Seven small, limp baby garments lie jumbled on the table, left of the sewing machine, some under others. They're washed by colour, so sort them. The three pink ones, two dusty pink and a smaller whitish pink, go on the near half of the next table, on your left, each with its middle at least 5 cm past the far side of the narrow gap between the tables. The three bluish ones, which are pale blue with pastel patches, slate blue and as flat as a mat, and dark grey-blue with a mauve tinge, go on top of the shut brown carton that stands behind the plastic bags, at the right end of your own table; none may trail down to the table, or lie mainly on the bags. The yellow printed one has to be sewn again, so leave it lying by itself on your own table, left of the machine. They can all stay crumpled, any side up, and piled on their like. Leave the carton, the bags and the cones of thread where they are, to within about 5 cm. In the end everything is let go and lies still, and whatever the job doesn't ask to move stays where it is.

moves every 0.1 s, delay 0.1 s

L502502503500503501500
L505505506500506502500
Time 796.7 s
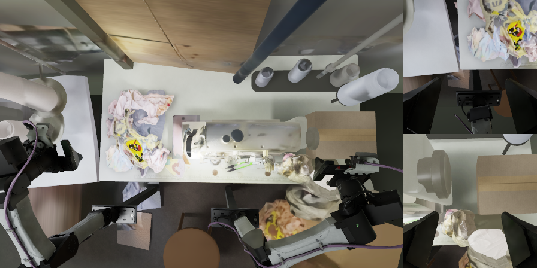C584 R591691244503557582600500496087 L372693245502589545600498499087

L510510514500512504500
L514515520500517506500
L517520527500522508500
L518521530500524509500
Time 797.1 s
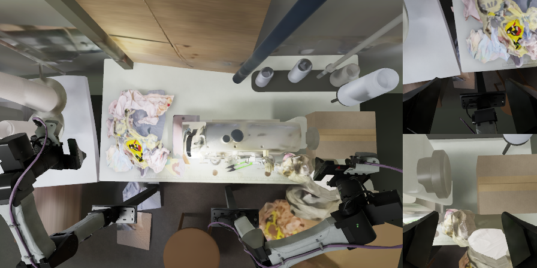C584 R591691244503557582600500496087 L375696248505590544599500488087

L518521532501525511500
L517521532501526511500
L517521532502526511500
L516521532502526511500
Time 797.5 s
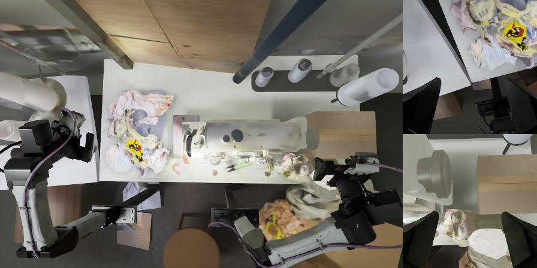C584 R591691244503557582600500496087 L381702257509591541593508463087

L517522532502527511500
L518522532501527511500
L518522532501527512500
L518521532501527511500
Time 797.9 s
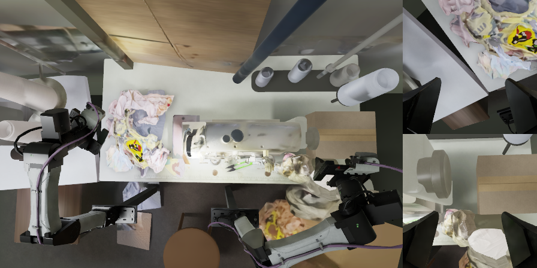C584 R591691244503557582600500496087 L387710266511592538579515441087

L519517533503528511500
L519513534504528510500
L520512534505528510500
L520513534504528510500
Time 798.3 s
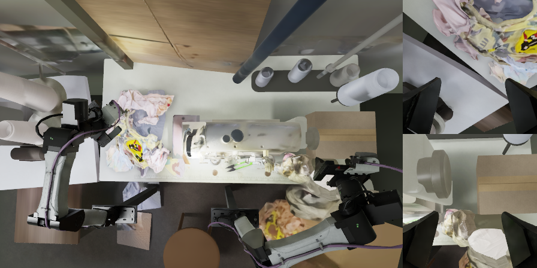C584 R591691244503557582600500496087 L392717274512593533559520422087

L520515533503528511500
L520515534503528511500
L520516533503528511500
L520516532502528511500
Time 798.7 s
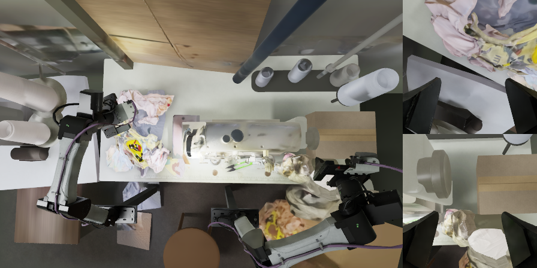C584 R591691244503557582600500496087 L398723284512594531534525409087

L520516531502528511500
L520517529501528511500
L514512519500521508500
L511510514500518507500
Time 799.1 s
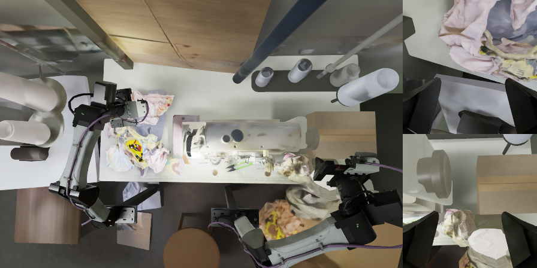C584 R591691244503557582600500496087 L404729294512595530507529405087

L509509511499516507500
L509508509499514507500
L509509506498512506500
L507510502497510506500
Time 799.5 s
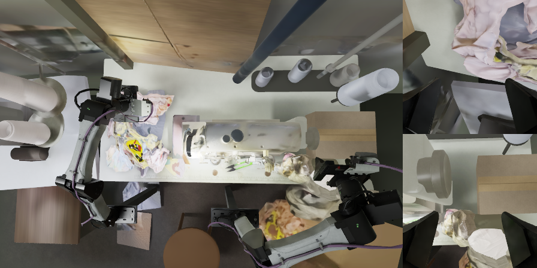C584 R591691244503557582600500496087 L406731300512594530493531405087

L505508502497509505500
L505509501497508505500
L505510500496508505500
L505511499495508505500
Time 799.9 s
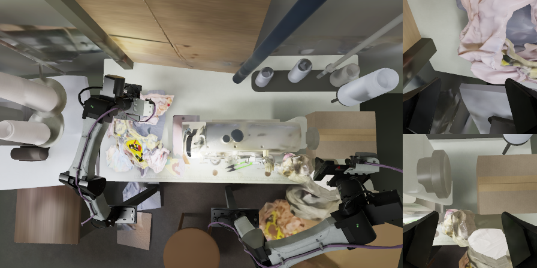C584 R591691244503557582600500496087 L408732303512594531485532407087

L506510499496508505500
L505511498495508506500
L505511497495508506500
L504509497496506505500
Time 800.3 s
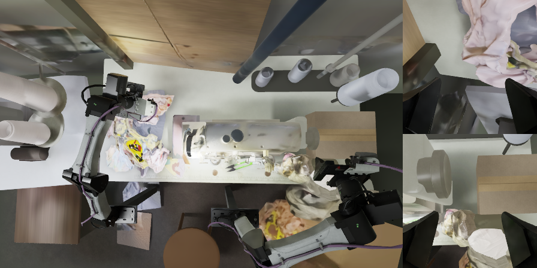C584 R591691244503557582600500496087 L409733305512595530479532408087

L502509493495504504500
L501507492495503504500
L500507492495502503500
L500507492495502503500
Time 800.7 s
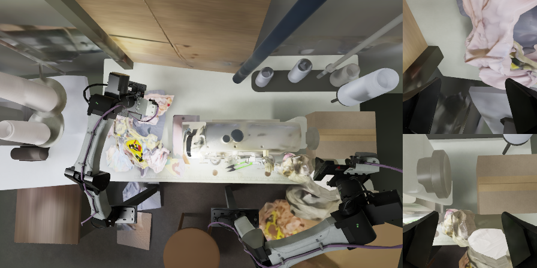C584 R591691244503557582600500496087 L410734306511595530476532408087

L501507492495502503500
L501506493496502503500
L501504495497501502500
L499502497
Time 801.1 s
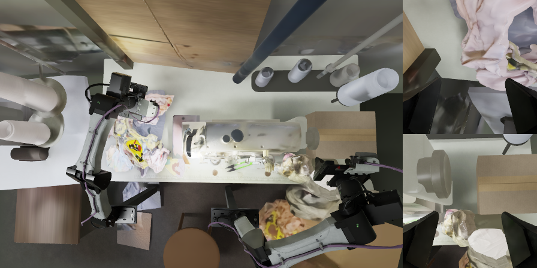C584 R591691244503557582600500496087 L410736304510596526473528408087

hold
hold
hold
hold
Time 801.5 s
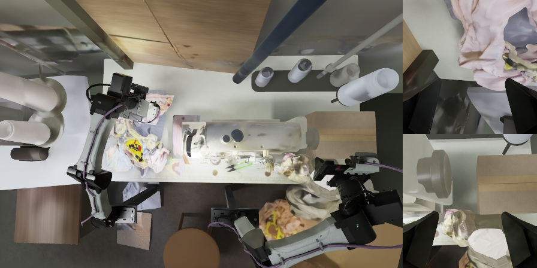C584 R591691244503557582600500496087 L410736303509596525473526407087

hold
L505512500499495499500
L511524499497490498500
L514535499495486498500
L516541499494486498500
L515535501496487498500
L511522504499490497500
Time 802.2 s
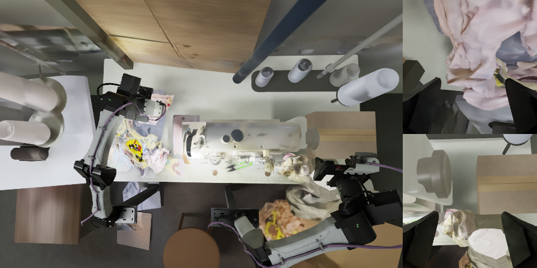C584 R591691244503557582600500496087 L413747301507598517481518403087

L508513507502493497500
L506506508503495498500
L506508508502496498500
L505511507501497499500
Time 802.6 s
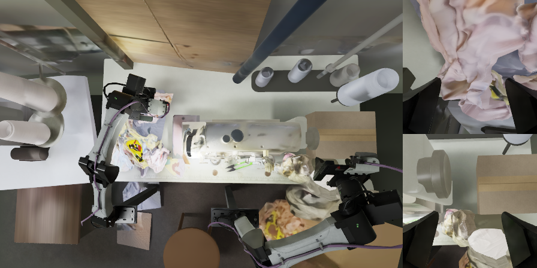C584 R591691244503557582600500496087 L414751301506599516487516402087

L505513505
L504509504
L504508504
L504511503
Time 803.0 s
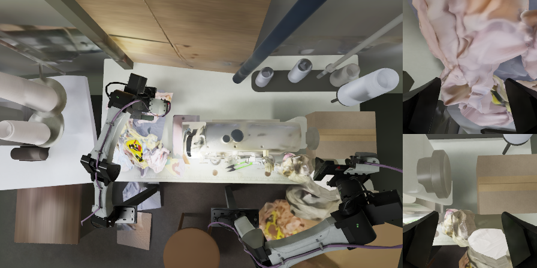C584 R591691244503557582600500496087 L414754302506599515487516402087

L504513503500498499500
L504512503
L504510503500498499460
L504507504501498499460
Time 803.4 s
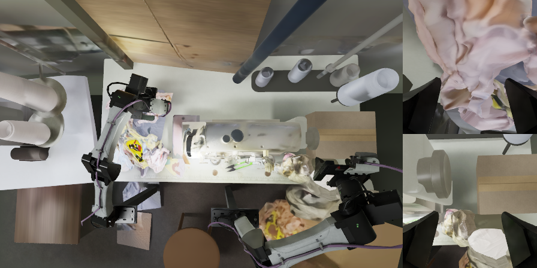C584 R591691244503557582600500496087 L414756302506599514487515402079

L504503504502498499460
L504503504502498499460
L504504503501498498460
L505505502501498498460
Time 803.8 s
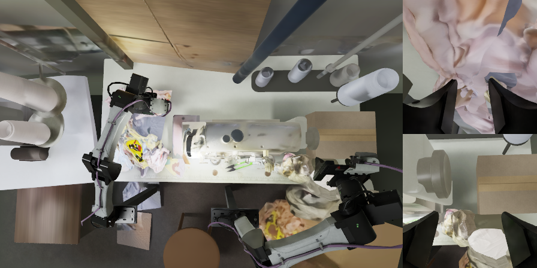C584 R591691244503557582600500496087 L414756303504599515488516402039

L504506501500499498465
L504507500500499498469
L504507500499500498470
L503507500499500498471
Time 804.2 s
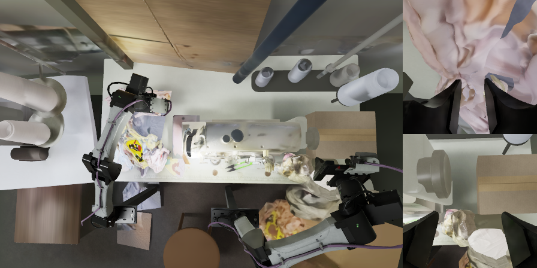C584 R591691244503557582600500496087 L414756303504599516489516402030

L503506500499500498471
L504506500
L504506500
L504506500
L504506500
L504506500
L503506500
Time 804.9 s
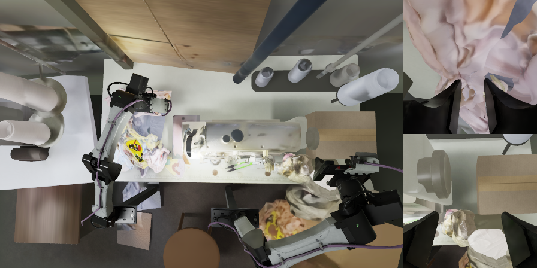C584 R591691244503557582600500496087 L414756303504599516489517402030

L504506500
L504506500
L504506500
L504506500
L504506500
L504506500
L504506500
L503497500500501498490
L503489500502501497490
L503480500503501497490
L503471500504501496490
L499456497507499495490
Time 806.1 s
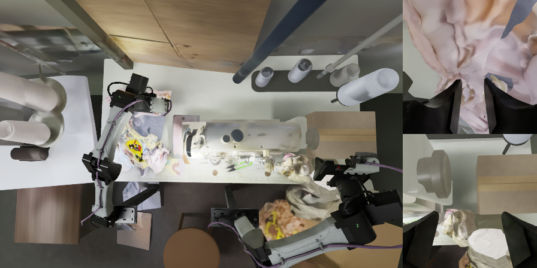C584 R591691244503557582600500496087 L414756303504599516490517402030

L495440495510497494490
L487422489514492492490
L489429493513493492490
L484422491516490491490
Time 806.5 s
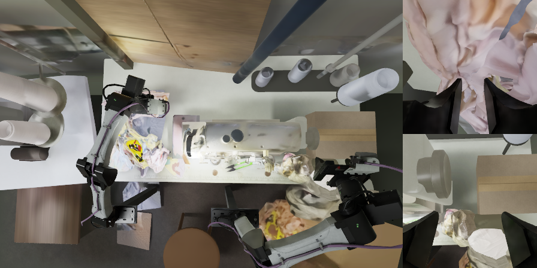C584 R591691244503557582600500496087 L413747300505598520492520402029

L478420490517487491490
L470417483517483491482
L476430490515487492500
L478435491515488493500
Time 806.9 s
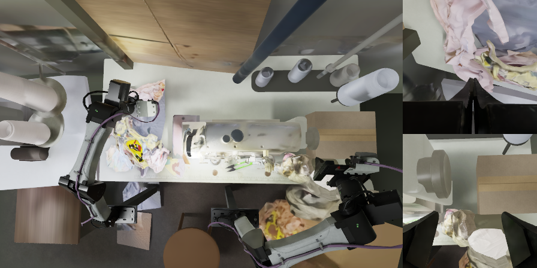C584 R591691244503557582600500496087 L408729296508595532505531405000

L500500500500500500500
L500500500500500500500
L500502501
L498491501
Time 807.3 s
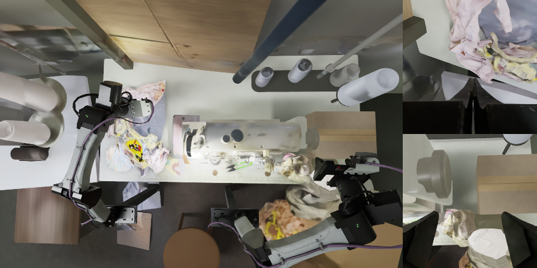C584 R591691244503557582600500496087 L407725295509593535510534406000

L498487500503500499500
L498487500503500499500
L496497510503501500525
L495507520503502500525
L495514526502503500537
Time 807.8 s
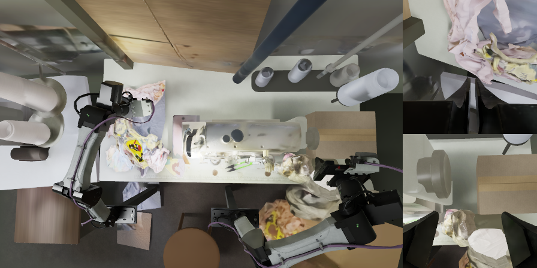C584 R591691244503557582600500496087 L407726295509594534509534406015

L495519531502503500519
L494514528503503500520
L495506523504503499510
L497500520504503499515
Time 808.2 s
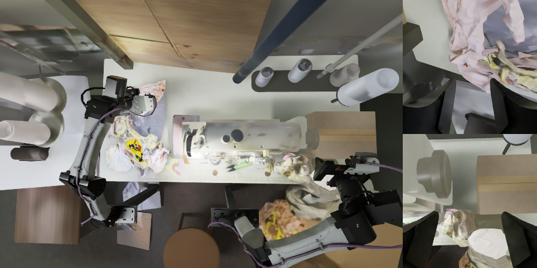C584 R591691244503557582600500496087 L406735301507595532508531405049

L497499521505503498510
L497498517504503498506
L496501514503503498510
L496500514503502498510
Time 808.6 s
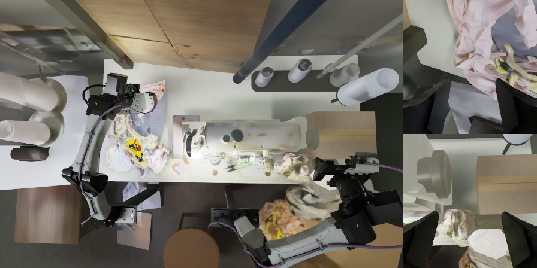C584 R591691244503557582600500496087 L405737305507594533506533406063

L497500515503502498506
L497500515503502498510
L497500515503502499510
L497500514503502499506
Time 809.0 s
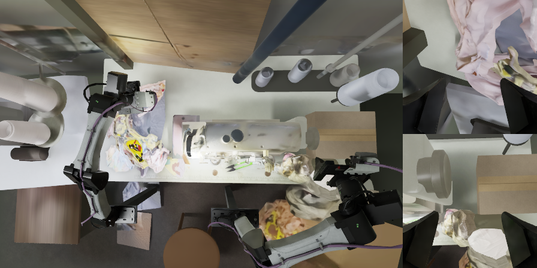C584 R591691244503557582600500496087 L405739307508594533505532406077

L497498513503502499500
L496497511502502498500
L496495509503502498500
L496494507502502498500
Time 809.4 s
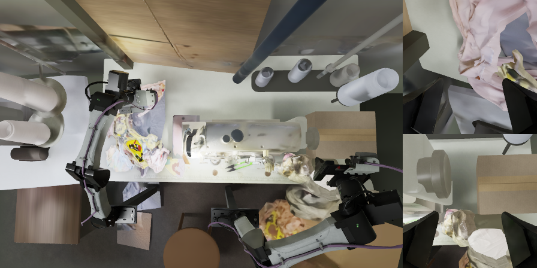C584 R591691244503557582600500496087 L405741309508594533505533406080

L496494505
L497494505
L497494505
L497495504
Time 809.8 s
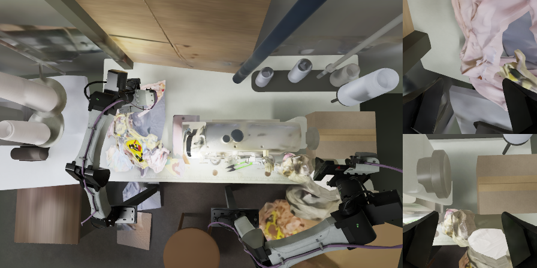C584 R591691244503557582600500496087 L405740310509594534504534406080

L498498502
hold
hold
hold
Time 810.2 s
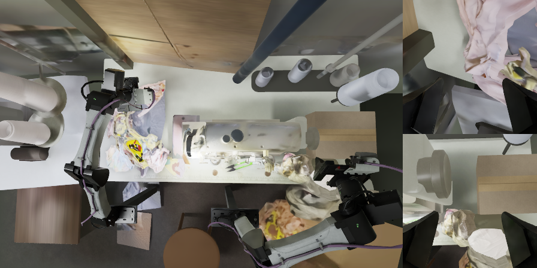C584 R591691244503557582600500496087 L404739311510593535504535406080

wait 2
L502515500497499501500
L504530501494499502500
L504529500494499502500
L504536497493499503500
